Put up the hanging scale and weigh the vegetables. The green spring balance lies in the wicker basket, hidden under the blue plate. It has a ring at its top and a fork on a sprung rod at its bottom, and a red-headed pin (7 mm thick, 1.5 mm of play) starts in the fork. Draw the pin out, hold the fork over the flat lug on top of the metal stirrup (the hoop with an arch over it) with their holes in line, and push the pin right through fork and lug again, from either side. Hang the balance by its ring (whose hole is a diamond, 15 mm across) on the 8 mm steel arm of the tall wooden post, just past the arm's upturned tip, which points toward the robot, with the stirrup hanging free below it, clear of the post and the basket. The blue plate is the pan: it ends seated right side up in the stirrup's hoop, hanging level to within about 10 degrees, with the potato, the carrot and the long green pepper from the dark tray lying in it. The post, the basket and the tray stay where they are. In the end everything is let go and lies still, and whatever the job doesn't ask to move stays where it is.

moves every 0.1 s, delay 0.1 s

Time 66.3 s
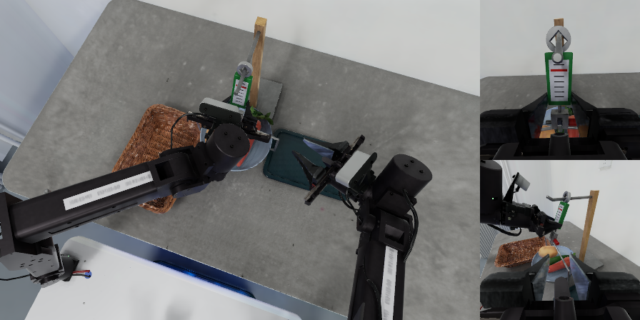C572 R529633300428521566568501573031 L502635332525533591596506472036

L506501517501501501490
L505502513502501500490
L505501509504502499490
L506501506506502498490
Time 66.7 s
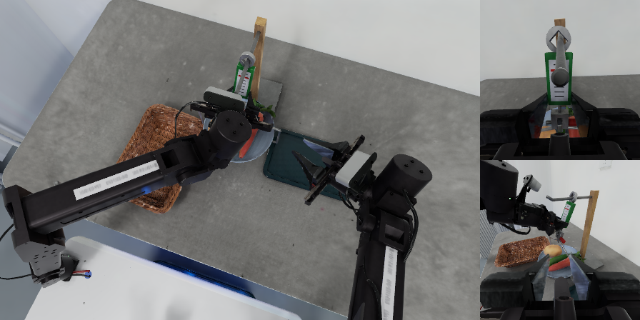C572 R529633300428521566568501573031 L503635336525531592596507472036

L505501506508502497490
L503500502509501496490
L502498498510501495490
L501497496511501495490
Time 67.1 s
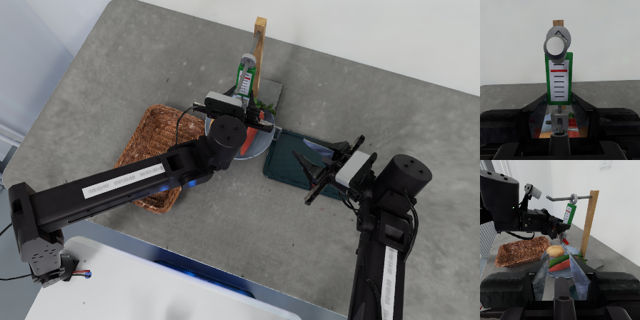C572 R529633300428521566568501573031 L504637336527520594596506471036

L501497496511501495490
L501497496511501495490
L501497495510501495490
L501498496509500496490
